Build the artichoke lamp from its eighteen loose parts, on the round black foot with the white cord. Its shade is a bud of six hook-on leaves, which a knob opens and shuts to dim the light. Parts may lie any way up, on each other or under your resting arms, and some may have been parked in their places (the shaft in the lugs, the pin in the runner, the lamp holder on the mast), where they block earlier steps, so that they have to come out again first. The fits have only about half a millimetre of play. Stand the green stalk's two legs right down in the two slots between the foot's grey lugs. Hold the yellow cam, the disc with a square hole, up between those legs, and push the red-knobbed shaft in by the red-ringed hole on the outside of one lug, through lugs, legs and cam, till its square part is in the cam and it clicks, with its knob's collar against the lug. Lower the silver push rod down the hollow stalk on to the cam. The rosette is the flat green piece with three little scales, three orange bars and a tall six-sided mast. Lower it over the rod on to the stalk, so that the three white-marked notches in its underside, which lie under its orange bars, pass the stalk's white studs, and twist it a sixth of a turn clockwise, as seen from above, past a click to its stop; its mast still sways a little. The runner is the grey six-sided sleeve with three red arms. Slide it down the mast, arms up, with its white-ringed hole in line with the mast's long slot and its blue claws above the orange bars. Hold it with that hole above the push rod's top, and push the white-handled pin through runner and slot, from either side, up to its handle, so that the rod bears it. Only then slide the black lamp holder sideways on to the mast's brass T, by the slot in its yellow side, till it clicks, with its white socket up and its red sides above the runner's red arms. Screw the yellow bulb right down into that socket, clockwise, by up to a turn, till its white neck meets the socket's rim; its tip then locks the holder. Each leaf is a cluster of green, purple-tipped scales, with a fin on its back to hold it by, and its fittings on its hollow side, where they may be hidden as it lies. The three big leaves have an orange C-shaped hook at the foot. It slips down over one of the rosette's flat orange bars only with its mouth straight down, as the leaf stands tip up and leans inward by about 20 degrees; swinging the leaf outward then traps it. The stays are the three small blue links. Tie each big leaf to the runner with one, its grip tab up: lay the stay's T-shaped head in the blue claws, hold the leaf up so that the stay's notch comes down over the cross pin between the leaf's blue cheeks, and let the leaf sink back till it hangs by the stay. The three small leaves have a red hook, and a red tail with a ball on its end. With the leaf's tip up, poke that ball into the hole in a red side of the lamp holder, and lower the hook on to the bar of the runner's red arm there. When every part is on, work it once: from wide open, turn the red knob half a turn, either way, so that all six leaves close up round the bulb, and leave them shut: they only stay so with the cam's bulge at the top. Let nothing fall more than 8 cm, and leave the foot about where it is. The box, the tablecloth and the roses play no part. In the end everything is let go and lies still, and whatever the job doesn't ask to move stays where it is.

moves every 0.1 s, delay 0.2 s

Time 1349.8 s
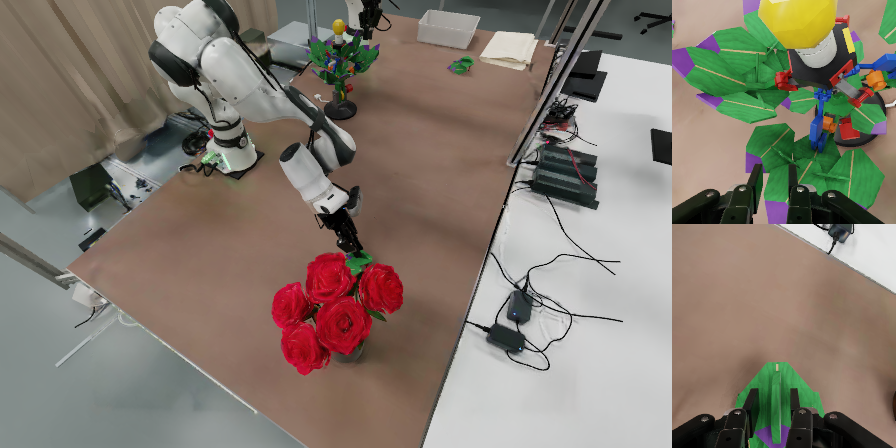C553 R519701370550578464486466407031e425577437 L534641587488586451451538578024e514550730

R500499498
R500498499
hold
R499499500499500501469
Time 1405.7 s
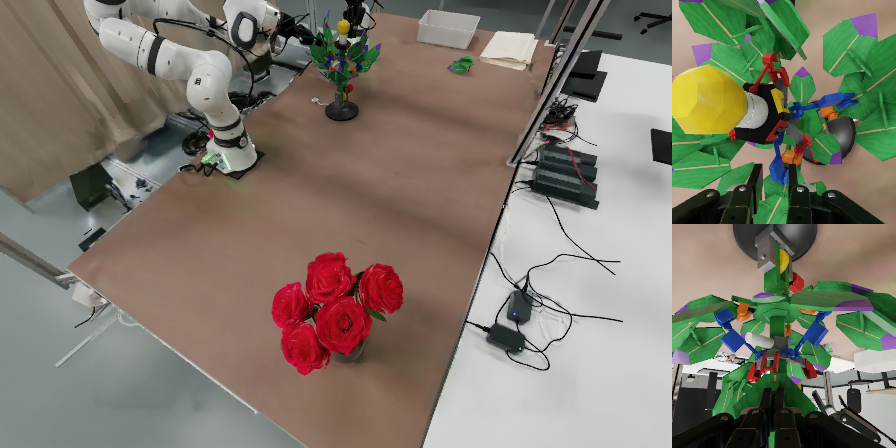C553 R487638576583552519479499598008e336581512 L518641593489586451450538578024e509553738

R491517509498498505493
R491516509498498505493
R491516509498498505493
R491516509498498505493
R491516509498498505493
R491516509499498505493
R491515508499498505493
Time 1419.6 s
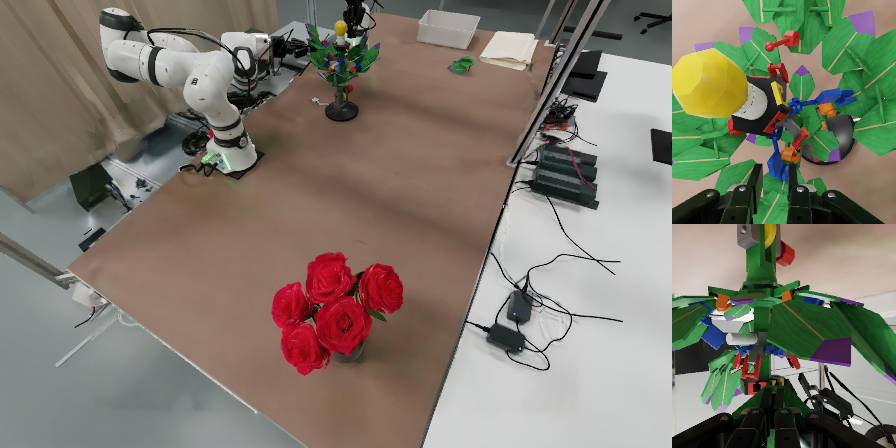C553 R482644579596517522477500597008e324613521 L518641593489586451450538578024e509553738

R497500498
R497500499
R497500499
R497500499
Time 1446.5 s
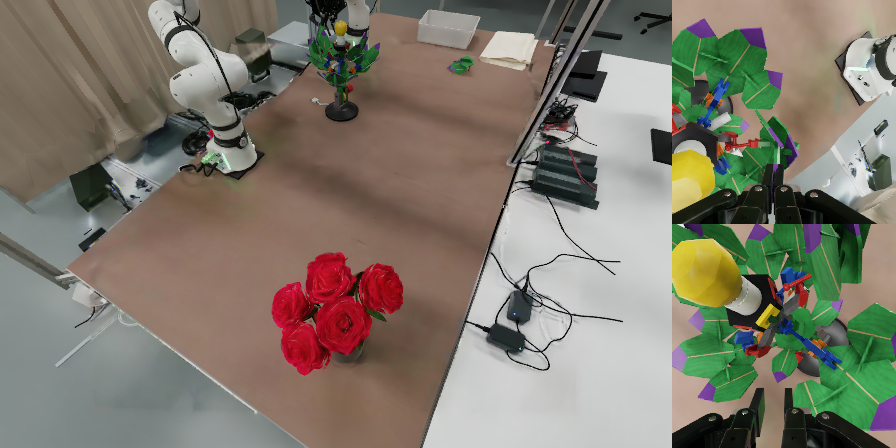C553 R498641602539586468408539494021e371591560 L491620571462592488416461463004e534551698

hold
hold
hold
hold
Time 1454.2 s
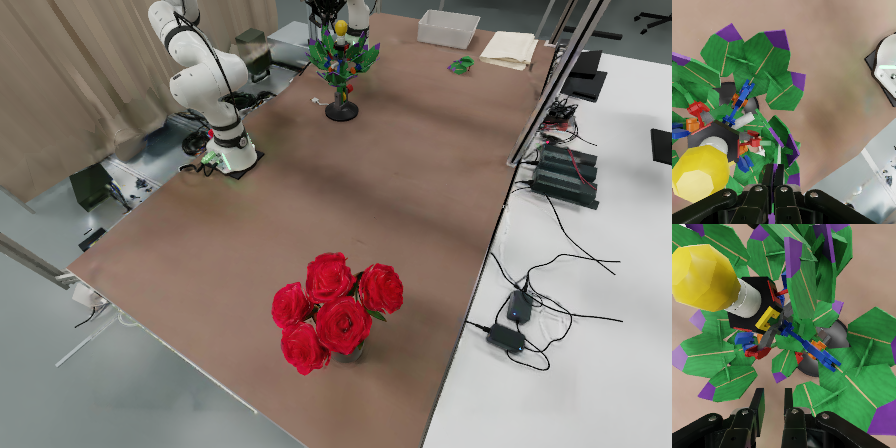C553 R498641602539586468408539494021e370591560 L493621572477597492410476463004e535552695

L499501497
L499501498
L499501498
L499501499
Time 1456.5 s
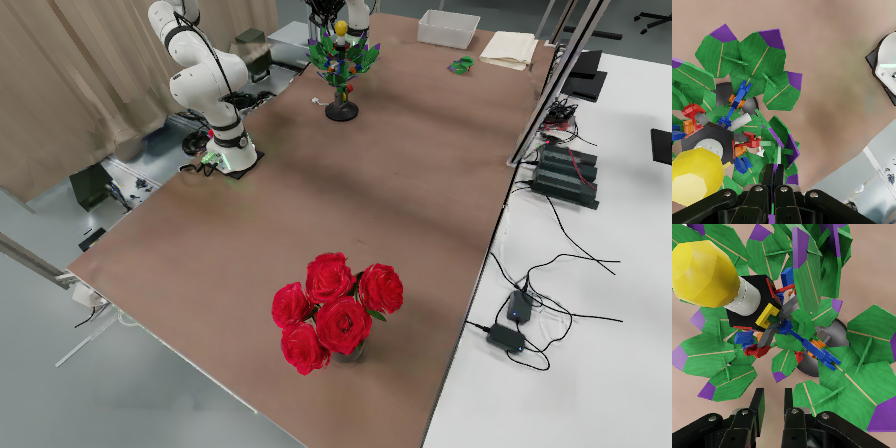C553 R498641602539586468408539494021e370591560 L491622571478598495409478465004e538554691

hold
hold
hold
hold
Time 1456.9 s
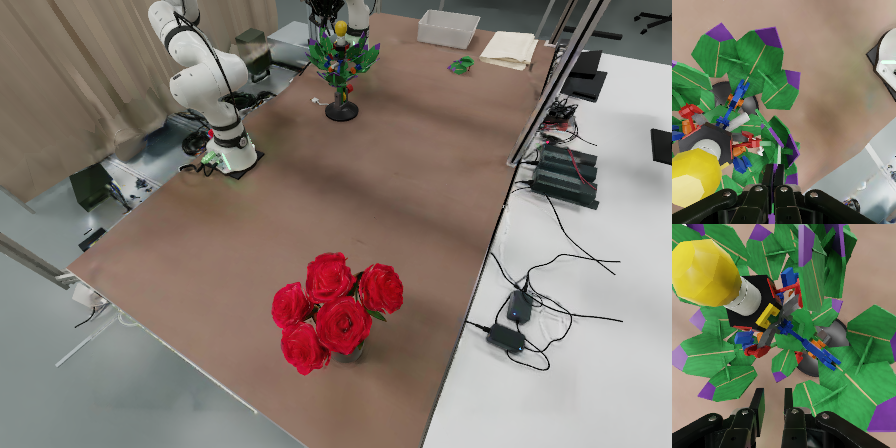C553 R498641602539586468408539494021e370591560 L491622571478598495409478465004e538554690

hold
hold
hold
L499501499501500498497
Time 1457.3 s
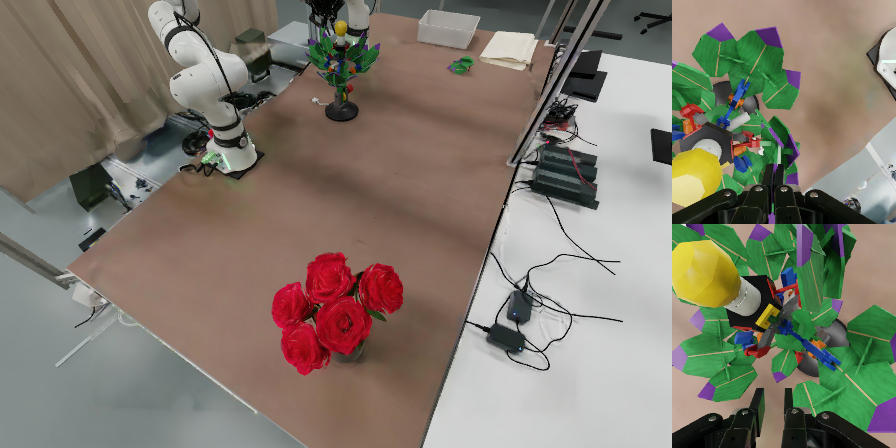C553 R498641602539586468408539494021e370591560 L491622571478598496409478465004e539554690

L497503498502500495497
L495503497503500494497
L492504496503500494497
L493504495503500494497
L494504495503500494497
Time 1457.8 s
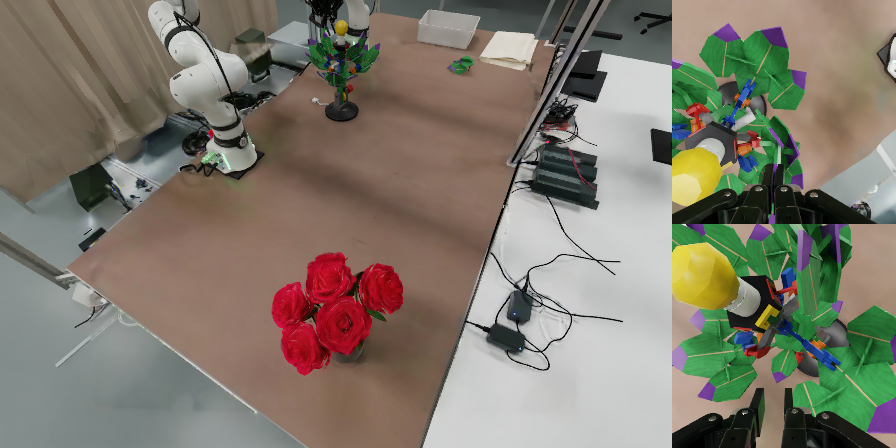C553 R498641602539586468408539494021e370591560 L490623571486599498408486465004e539556687

L497503496502500496497
L499503497
L502502498
L502500499
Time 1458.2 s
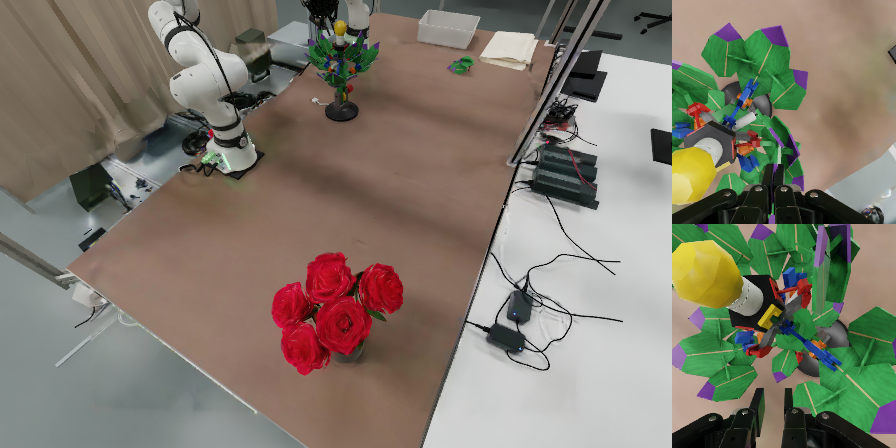C553 R498641602539586468408539494021e370591560 L488624571491600500407491465004e539558683

L502500499
hold
hold
L499501499501500497497
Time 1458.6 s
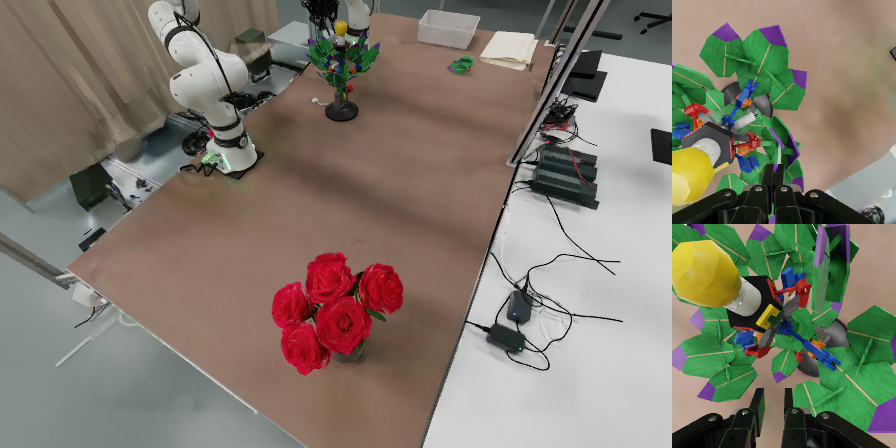C553 R498641602539586468408539494021e370591560 L489624570491600500407491464004e539559681

L496503498502499494497
L493504498503499492497
L492505497504500492497
L493505496504500493497
L495505496504500494497
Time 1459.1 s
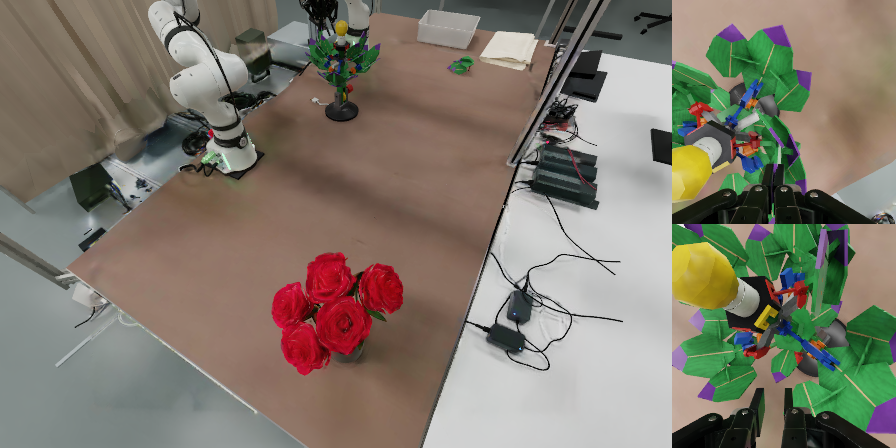C553 R498641602539586468408539494021e370591560 L488625571499600502407500464004e537560678

L497503496503500496497
L498501497
L499500498
hold
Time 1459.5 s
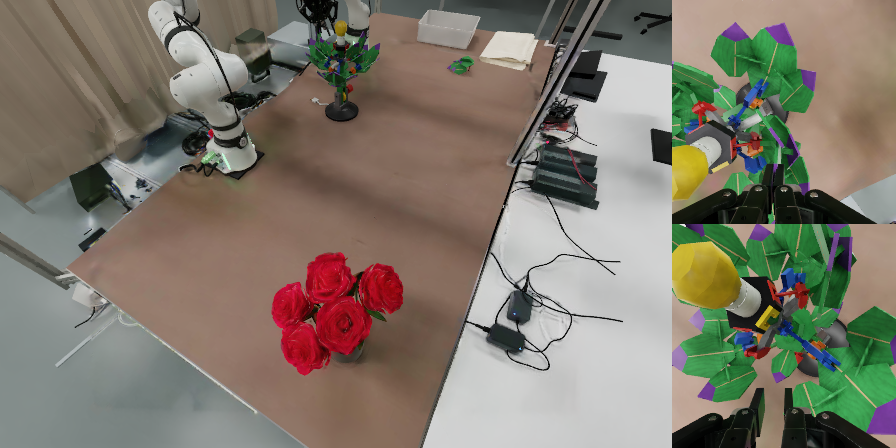C553 R498641602539586468408539494021e370591560 L486626570505600505407507464004e535563673

hold
hold
hold
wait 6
L498501500501501497497
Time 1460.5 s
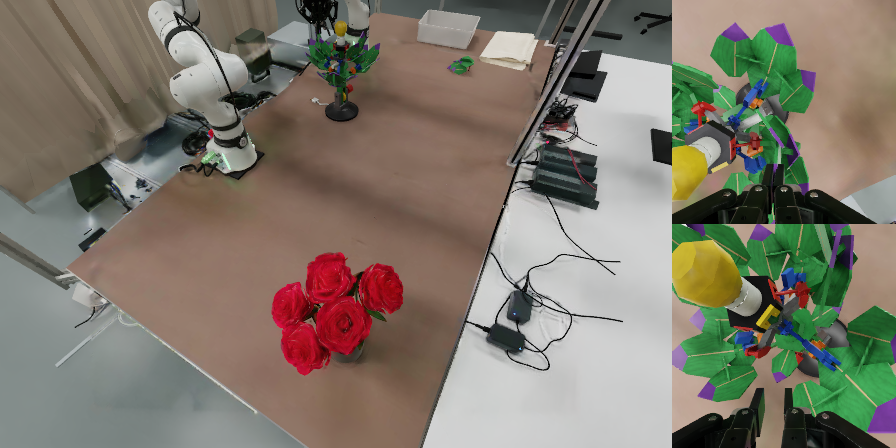C553 R498641602539586468408539494021e370591560 L486626569505600506407507463004e534565672

L496503499502501494497
L496504498503501494497
L495504497502500496497
L498503497
L501502497
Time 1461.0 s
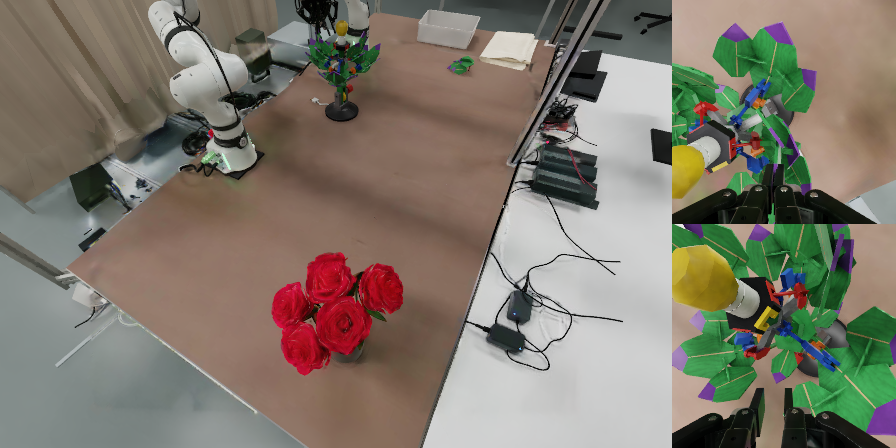C553 R498641602539586468408539494021e370591560 L485627570511599507407513466004e533566670

L502500498
L502500498
hold
hold
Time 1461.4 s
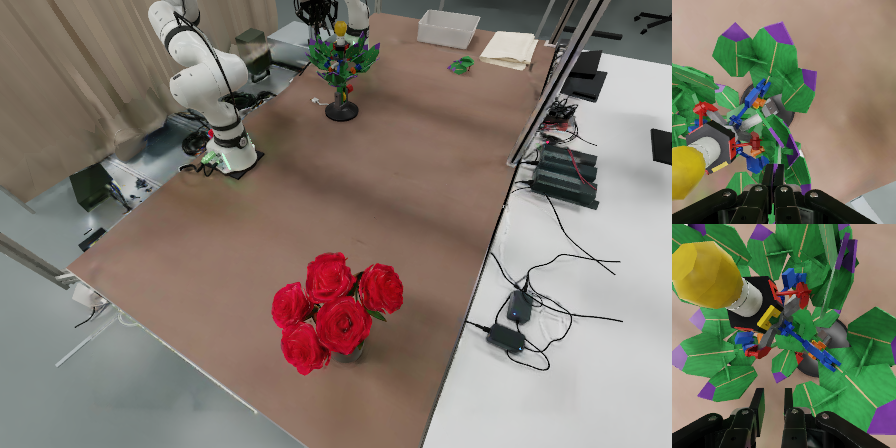C553 R498641602539586468408539494021e370591560 L485627569511599508407513465004e532567669

hold
L501501499500499499516
L500501499500499499516
L499501500500499500516
hold
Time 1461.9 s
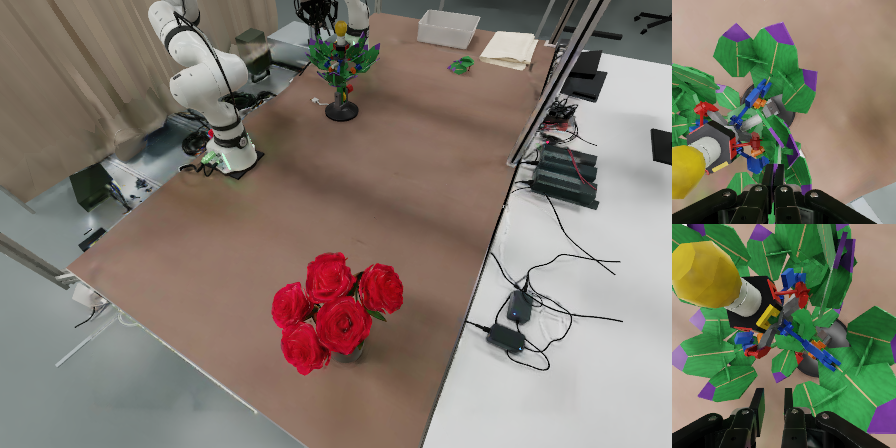C553 R498641602539586468408539494021e370591560 L486627569511599508407513465016e532567669

hold
hold
hold
hold
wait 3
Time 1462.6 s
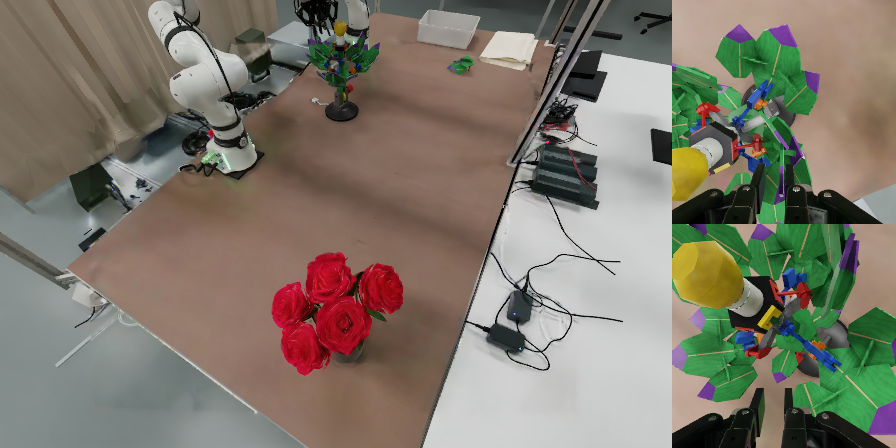C553 R498641602539586468408539494021e370591560 L486627569511599508408513464019e532567669

hold
hold
hold
hold
hold
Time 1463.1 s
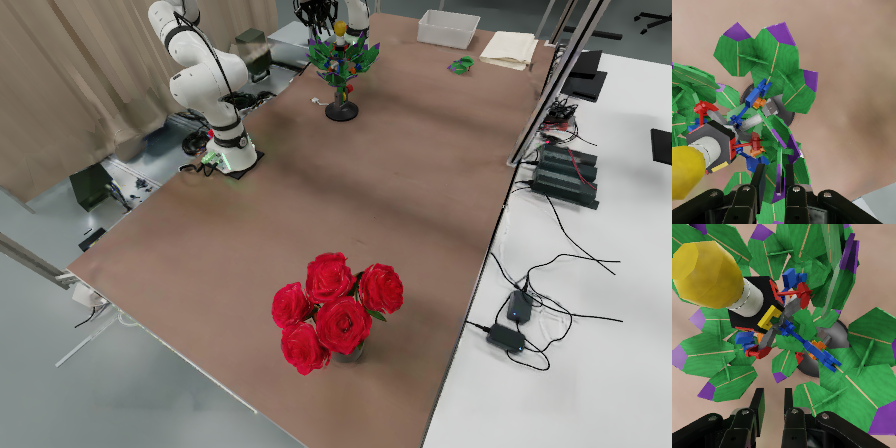C553 R498641602539586468408539494021e370591560 L485627569511599508408513464019e532567669

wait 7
L500494499
L499487499
L498475498
L498464497
L507447500
L516435502
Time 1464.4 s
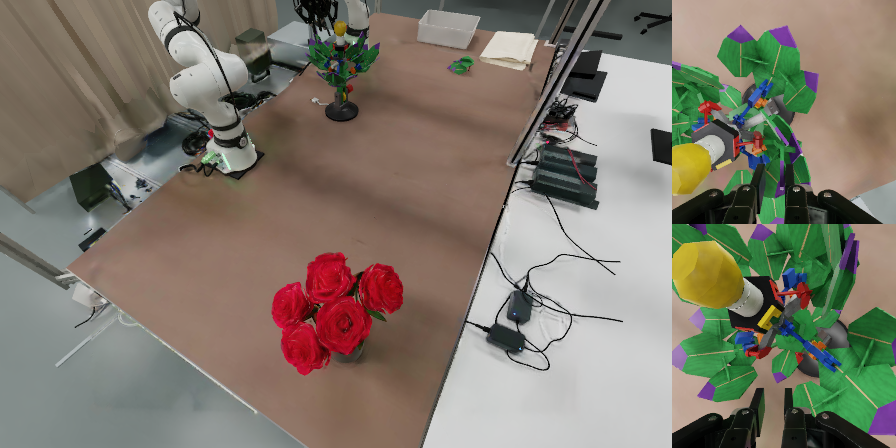C553 R498641602539586468408539494021e370591560 L486620569511599508408513463019e531568668

L538436503501500499500
L556442502502498498500
L572468496503495498500
L579491491504493498500
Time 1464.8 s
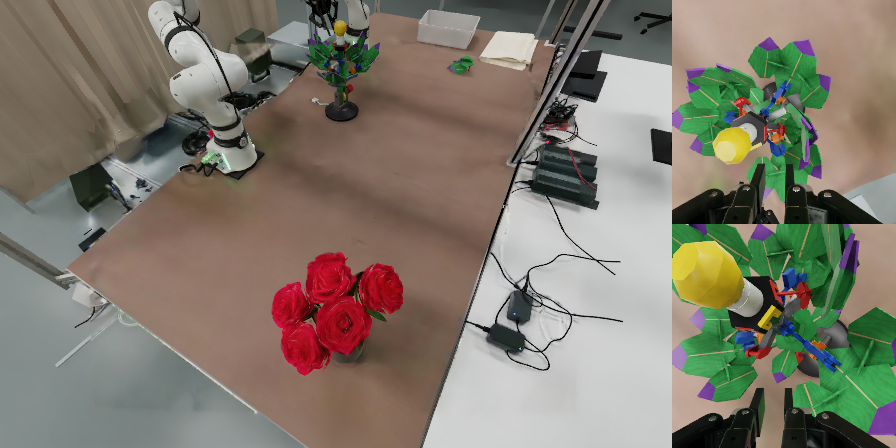C553 R498641602539586468408539494021e370591560 L498602571513599508410516460019e530569667

L581514489505492498500
L582527489505491497500
L583531494506491497500
L582531498505491496500
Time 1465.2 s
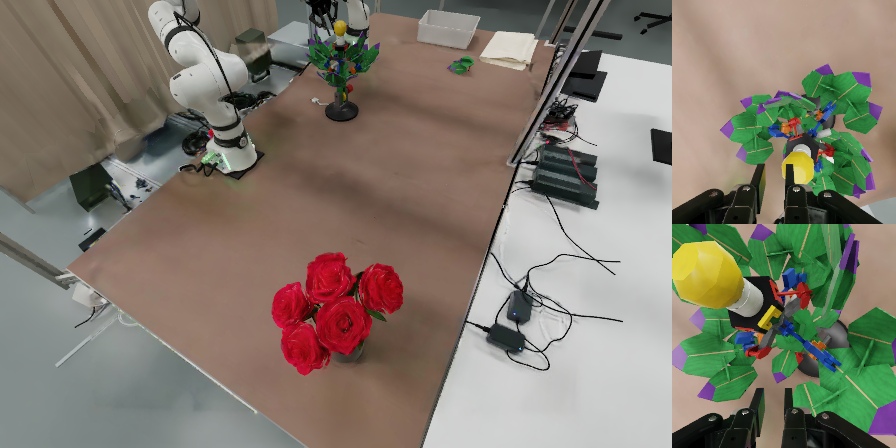C553 R498641602539586468408539494021e370591560 L524604567514598514416519450019e536570665

L582529504505491496500
L582528508504491496500
L582526515504491497500
L582526519505491497500
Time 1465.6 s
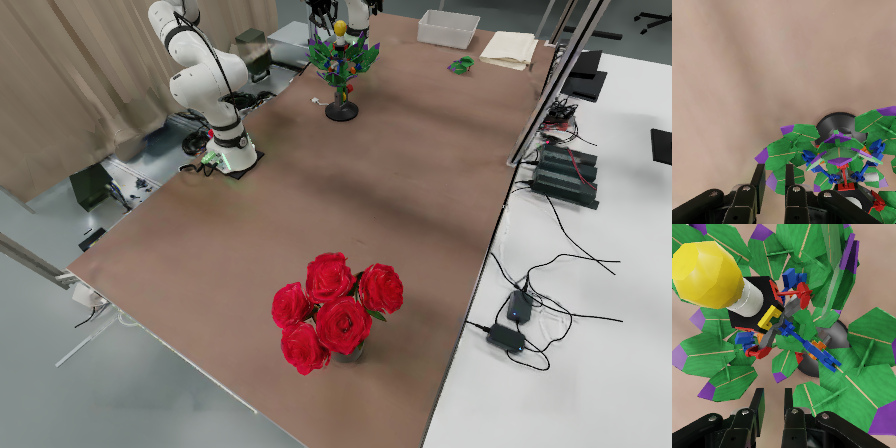C553 R498641602539586468408539494021e370591560 L547612567514597521423524441019e545572665

L581525525505491498500
L579523529505490499500
L576522534504490499500
L574522538504490500500e517487523
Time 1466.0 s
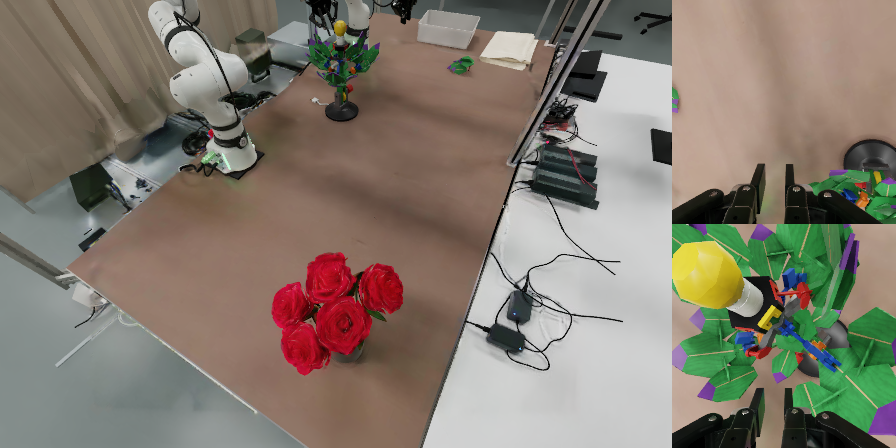C553 R498641602539586468408539494021e370591560 L577622573513595528433529432019e555573668

L571521543504490501500
L570519548504489501500
L567517552503489501512
L565517555502489502512
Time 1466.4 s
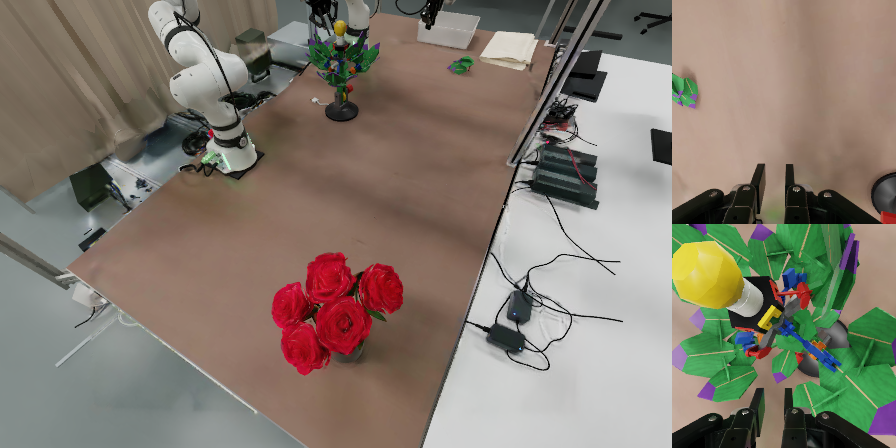C553 R498641602539586468408539494021e370591560 L602630583509594534443532425020e563572672

L562516559502488502511
L560516562502488503500
L556515565502488503500
L553515567501488503500
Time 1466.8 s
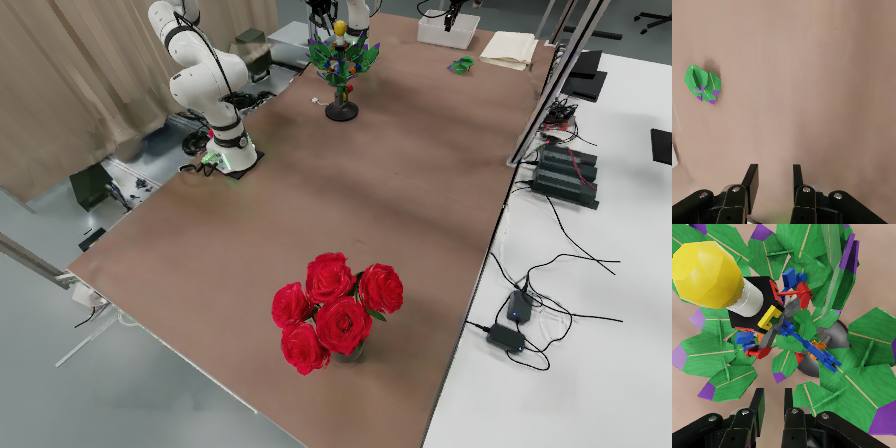C553 R498641602539586468408539494021e370591560 L624637600502593538454534418032e570571678

L550518568501488503500
L547520569500488503500
L544526568500489503500e502486525
L542532566499491502500e502489522
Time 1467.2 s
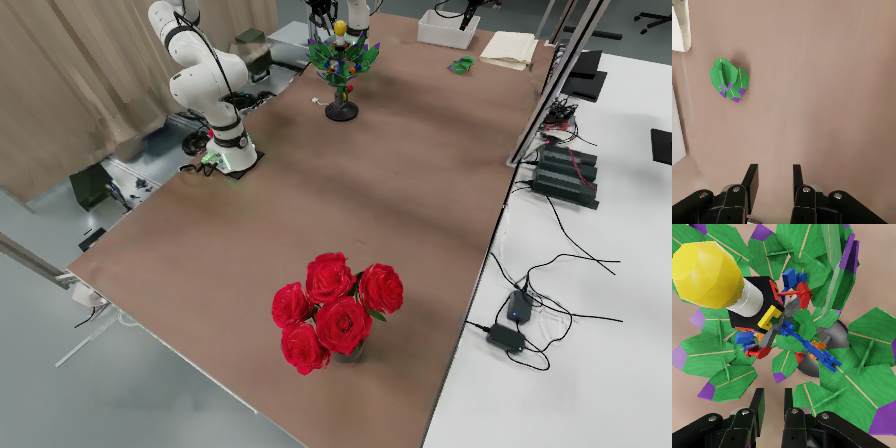C553 R498641602539586468408539494021e370591560 L641643617496592540464536414032e575571684

L539541561499493502500
L535548556499495502500
L530554550498498502500
L528559544
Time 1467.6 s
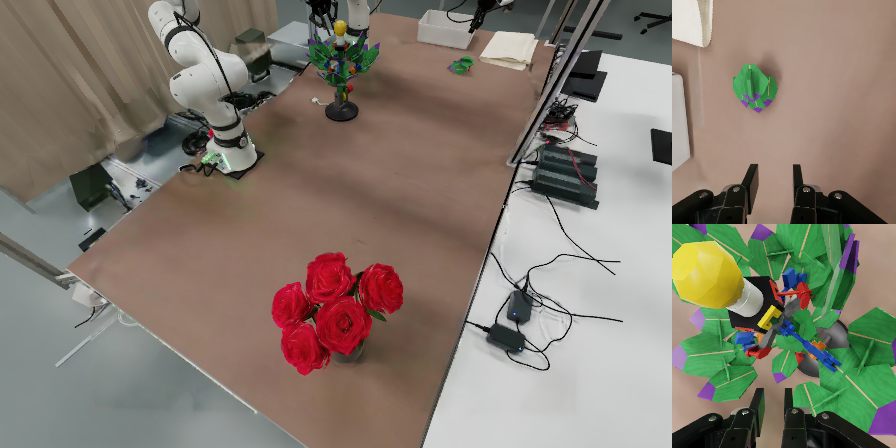C553 R498641602539586468408539494021e370591560 L657656636491591540473537411032e580571689

L524558539
L521555537
L518547534
L516539533
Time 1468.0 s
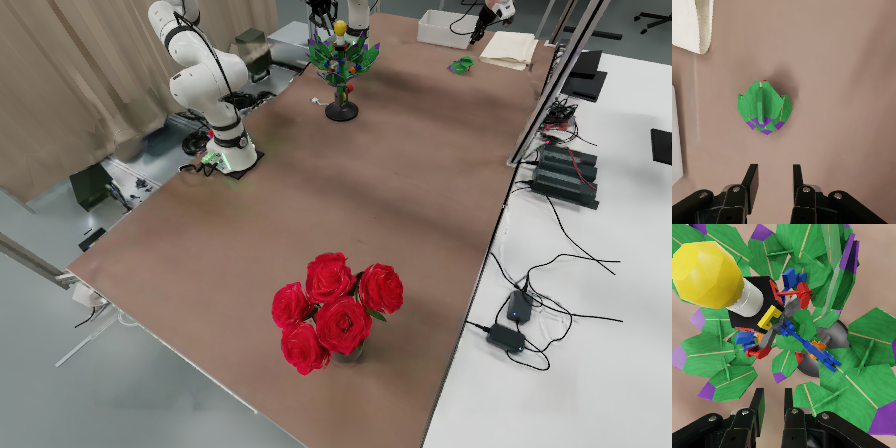C553 R498641602539586468408539494021e370591560 L665675648489592538474534410031e584573693

L513529529
L511522526
L509515521
L507511518
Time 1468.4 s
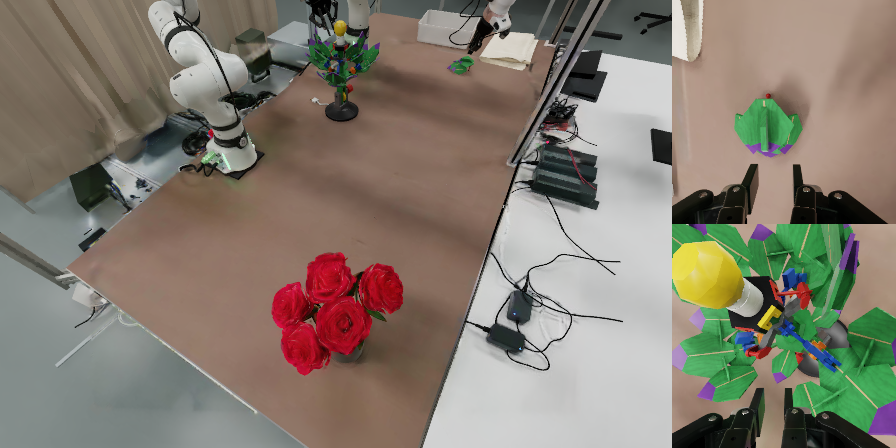C553 R498641602539586468408539494021e370591560 L669688656488592538474534409031e588576695

L505505514
L504501510
L504498508
L504497507
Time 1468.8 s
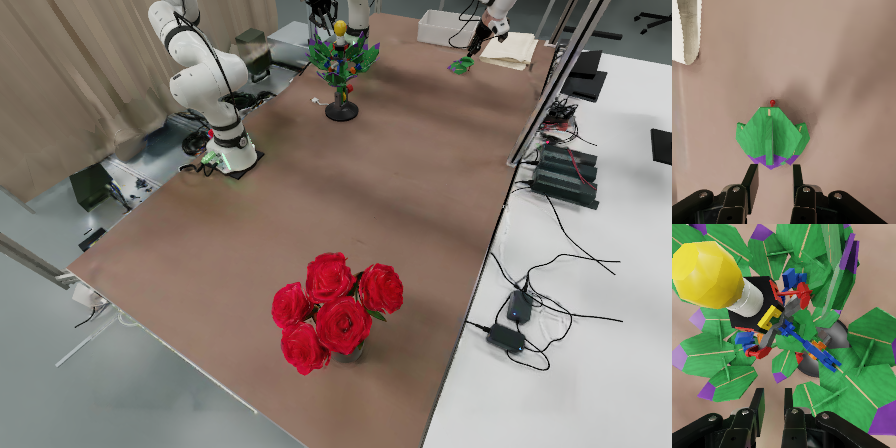C553 R498641602539586468408539494021e370591560 L670691658488592538474534409031e589577695

L504497507
L504497507
L504497507
L502497507
L500497505
